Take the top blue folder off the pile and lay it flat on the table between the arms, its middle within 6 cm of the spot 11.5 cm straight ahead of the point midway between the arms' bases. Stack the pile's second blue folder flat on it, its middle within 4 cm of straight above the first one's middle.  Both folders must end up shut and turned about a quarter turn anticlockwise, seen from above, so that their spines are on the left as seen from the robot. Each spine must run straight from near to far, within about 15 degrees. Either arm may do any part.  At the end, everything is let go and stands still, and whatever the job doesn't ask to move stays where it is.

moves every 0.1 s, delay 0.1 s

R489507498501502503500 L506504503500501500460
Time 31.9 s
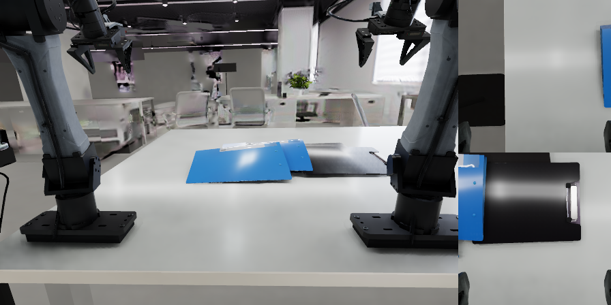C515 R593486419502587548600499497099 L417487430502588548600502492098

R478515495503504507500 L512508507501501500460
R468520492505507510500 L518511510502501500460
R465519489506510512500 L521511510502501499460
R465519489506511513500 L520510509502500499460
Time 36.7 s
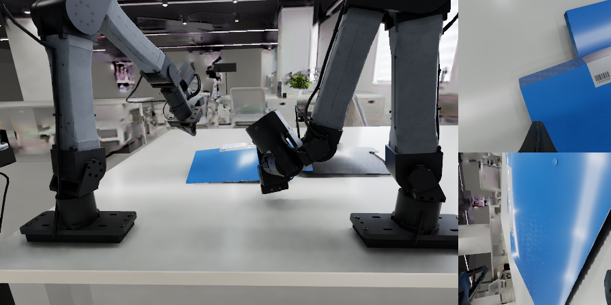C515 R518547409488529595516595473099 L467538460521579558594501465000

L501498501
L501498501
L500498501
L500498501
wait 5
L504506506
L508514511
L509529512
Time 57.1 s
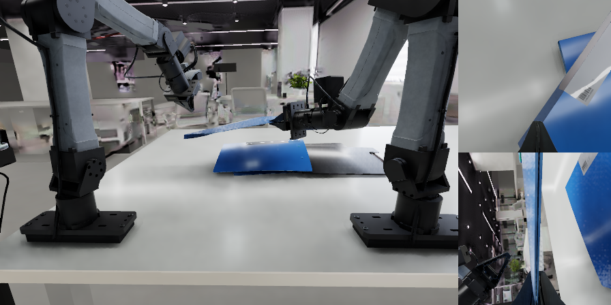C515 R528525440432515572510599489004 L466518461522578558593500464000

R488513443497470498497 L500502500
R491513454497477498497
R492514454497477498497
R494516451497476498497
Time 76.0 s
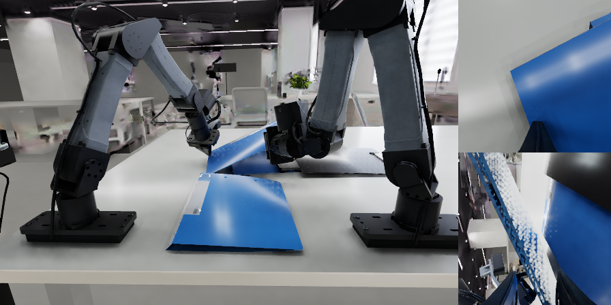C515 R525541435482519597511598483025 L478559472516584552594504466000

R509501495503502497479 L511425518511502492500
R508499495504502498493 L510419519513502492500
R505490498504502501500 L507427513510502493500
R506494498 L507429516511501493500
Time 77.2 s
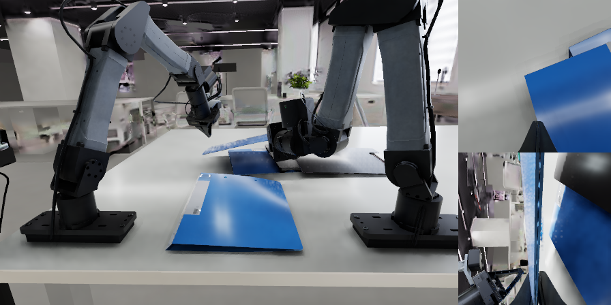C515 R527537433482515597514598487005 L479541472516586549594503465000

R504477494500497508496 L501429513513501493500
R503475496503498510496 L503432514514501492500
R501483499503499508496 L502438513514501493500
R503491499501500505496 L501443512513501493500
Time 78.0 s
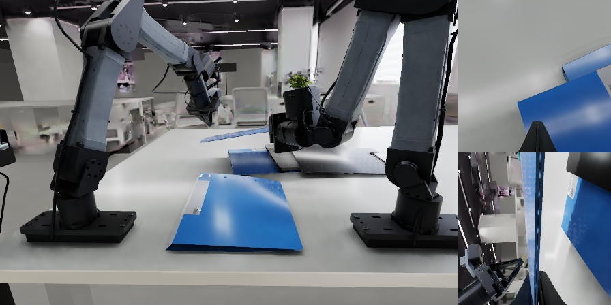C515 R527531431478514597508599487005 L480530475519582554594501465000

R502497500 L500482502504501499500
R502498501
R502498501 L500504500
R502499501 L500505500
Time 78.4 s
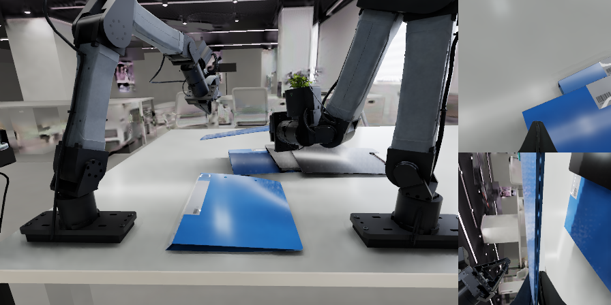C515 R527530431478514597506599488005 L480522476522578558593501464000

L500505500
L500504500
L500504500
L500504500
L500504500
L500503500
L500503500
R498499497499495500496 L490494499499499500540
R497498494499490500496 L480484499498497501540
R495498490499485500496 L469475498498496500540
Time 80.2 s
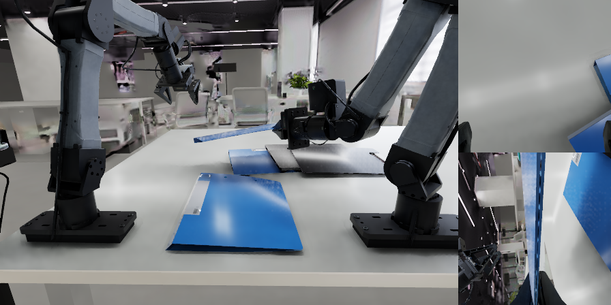C515 R527528425452516586508599486005 L456511472514583554596501472097

R490502484499482498496 L471487483500501499500
R490503481499481497496 L464488478499500499500
R490503485499484498496 L473491482
R489503480499480498496 L476493482500501500500
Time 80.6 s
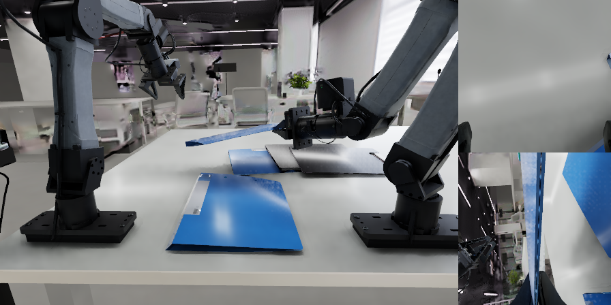C515 R527528422441517579510598486005 L445507469513583554597501475097

R490505476499476498496 L474497480498502500500
R490506469499472498496 L481499483
R487506465498468498496 L490498489
R486507462498466498496 L501500491
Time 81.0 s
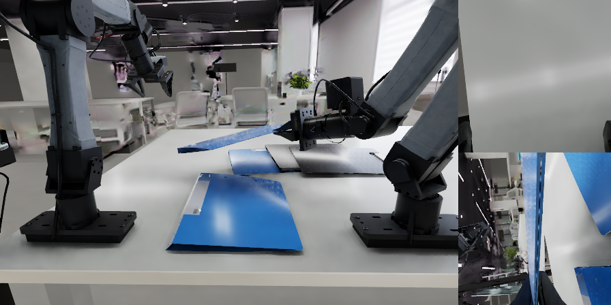C515 R527529417428519566513598485005 L436505466512583554597501476097

R487507461499465499496 L503501491
R487507460500465500496 L502501491
R489509459500465500496 L502502491
R490512460499465500496 L502500494
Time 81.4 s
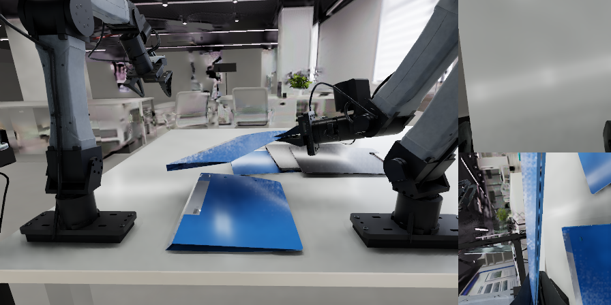C515 R526532408413522544518597486005 L436505465513584553597501475097

R492513461499465501496 L501500497
R493509465502465502496
R494506467504465504496
R495504471507467506496
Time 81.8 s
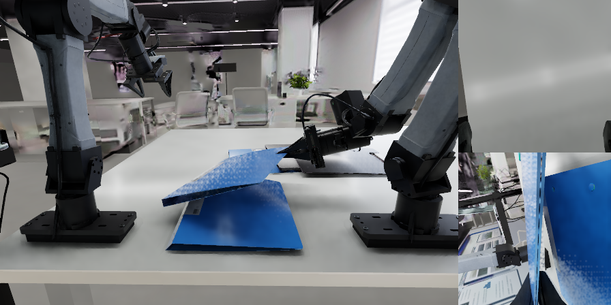C515 R525540397405529514526595481005 L437505464514584553596500474097

R495502475510469509496
R496503480510475509496
R497502485511481509496
R497501491511487504516
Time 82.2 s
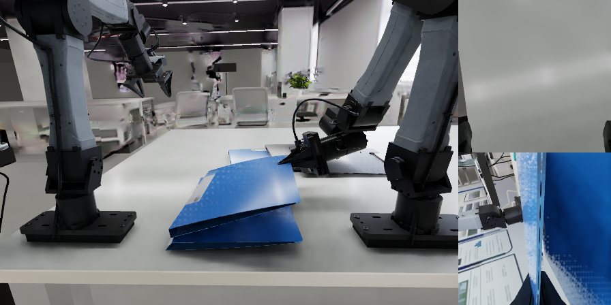C515 R525544390405528488529595487004 L437505464514584553596500474097

R495501495509491500516
R494503499509494492531
R493505499508495485520
R494506498507496480529
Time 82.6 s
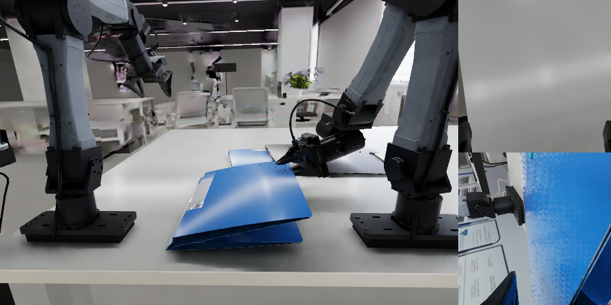C515 R525545388407533484534594498034 L437505464514584553596500474097

R494508499506497478520
R496510500505498476529
R498510501504499475520
R500509503505499475529
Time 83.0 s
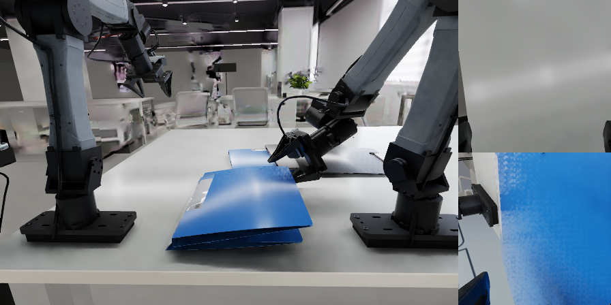C515 R523547387418555484554584507073 L437505464514584553596500474097

R502509504506499475520
R513505506505500482509
R523502507503500490500
R527489509502504494500
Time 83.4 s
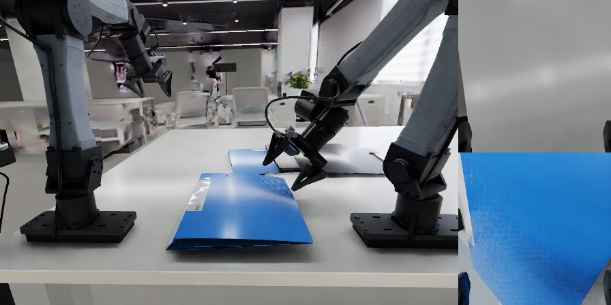C515 R525549387432572487571569510097 L437505464514584553596500474097

R528478511502508496500
R518477510503506498500
R516473511503506498500
R518471508500507497500
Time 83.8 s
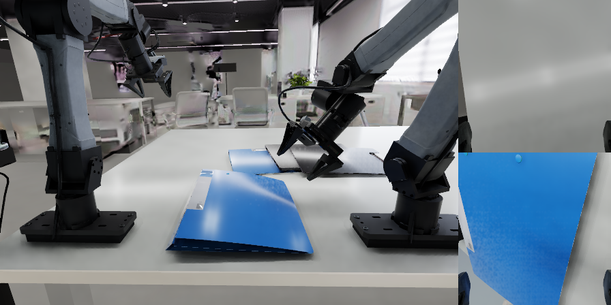C515 R534543390434575495575566504097 L437505464514584553596500474097

R516471509501506497500
R515469511501505498500
R514470509500505498500
R514471509500504498500
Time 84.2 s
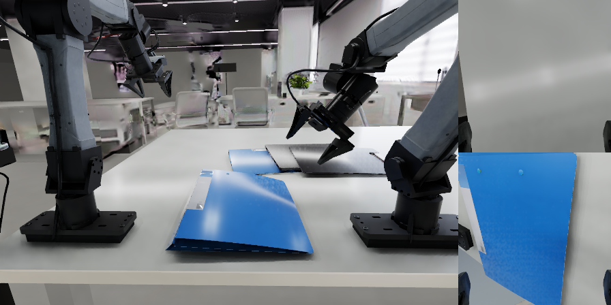C515 R540534393436577501577564496097 L437505464514584553596500474097

R508480506
R506484505500501499500
R506485503
R506484503499501499500
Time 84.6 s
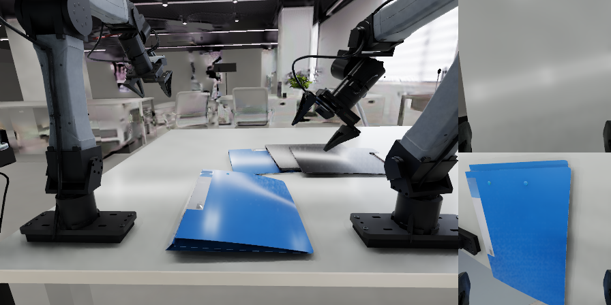C515 R543527395437578505577563492097 L437505464514584553596500474097

R505485504
R504489502
R503490502499500499500
R503491501
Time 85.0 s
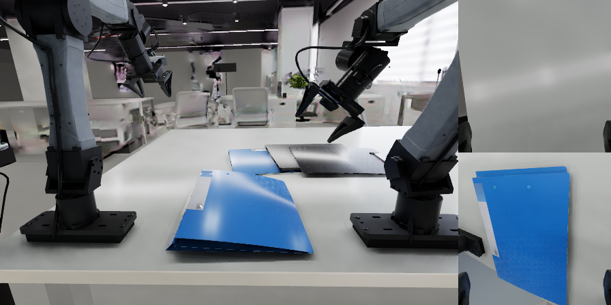C515 R545522396438578507577563491097 L437505464514584553596500474097

R503492501
R503491502498500499500
R502494501
R501497500497499500500
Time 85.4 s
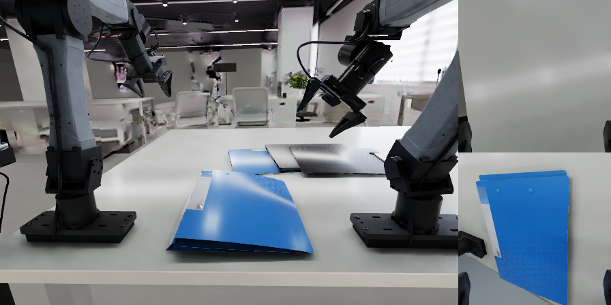C515 R546520397438578509578562491097 L437505464514584553596500474097

R500499499497499500500
R500499499497498500500
R499499499497498500500
R499499499497498500500
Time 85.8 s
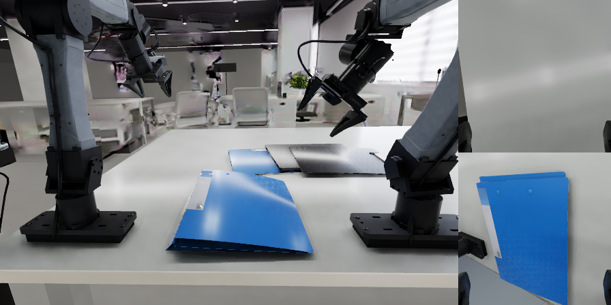C515 R547519397438578509578562490097 L437505464514584553596500474097

hold
hold
hold
hold
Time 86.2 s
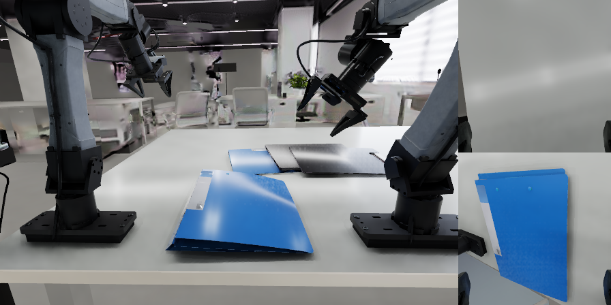C515 R547519397439579507578562490097 L437505464514584553596500474097

hold
hold
hold
hold
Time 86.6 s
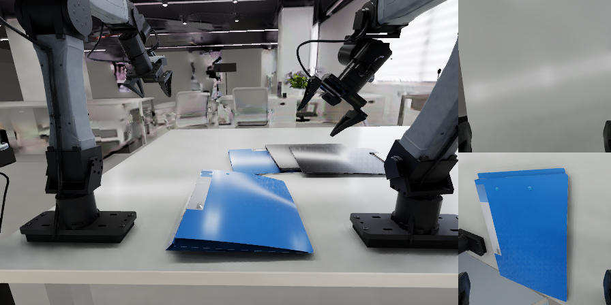C515 R547519397439579507578562490097 L437505464514584553596500474097

hold
hold
hold
hold
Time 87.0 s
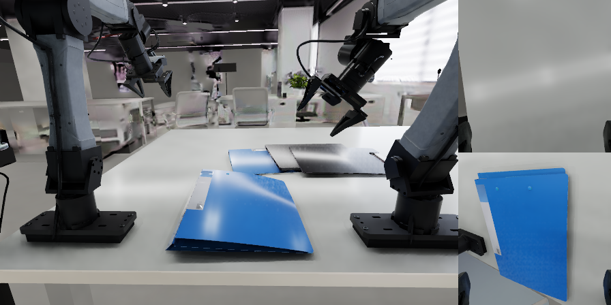C515 R547519397439579506578562490097 L437505464514584553596500474097

hold
hold
hold
hold
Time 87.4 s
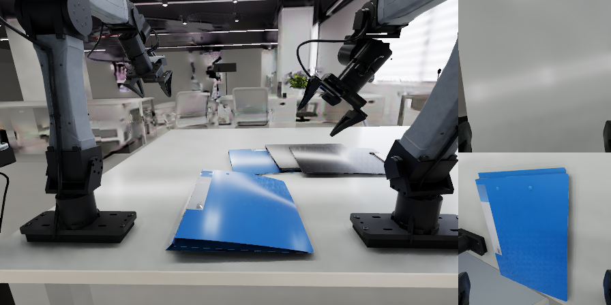C515 R546519397438578506578562490097 L437505464514584553596500474097

done
